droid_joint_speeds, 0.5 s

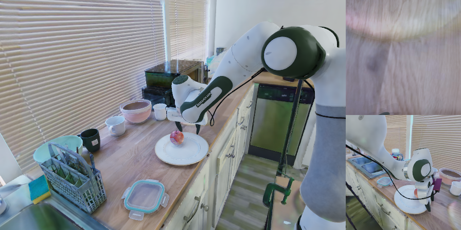R joints -34 17 8 -117 -32 141 126, 550 -313 266, 4 -32 -95, -99 -13 0, 84. Camera 193 469 813, 44 -77 -46, -88 -47 -5

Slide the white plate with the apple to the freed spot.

[0.04, -0.06, 0.03, -0.08, 0.01, -0.02, 0.05, 0.03]
